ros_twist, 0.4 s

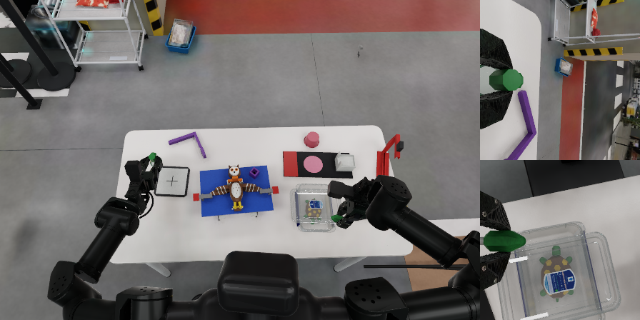R 331 -339 130, -7 20 -98, 96 -24 -12, 27. L 616 371 109, 91 -5 -42, -3 -100 7, 26. Camera 1 41 1280, 45 -2 -89, -3 -100 1

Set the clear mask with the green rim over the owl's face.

right_twist: {linear: {x: 0.036, y: 0.106, z: 0.021}, angular: {x: 0.24, y: 0.11, z: -0.23}}
right_gripper: {position: 0.000}
left_twist: {linear: {x: -0.076, y: -0.081, z: 0.032}, angular: {x: -0.09, y: -0.10, z: -0.09}}
left_gripper: {position: 0.000}
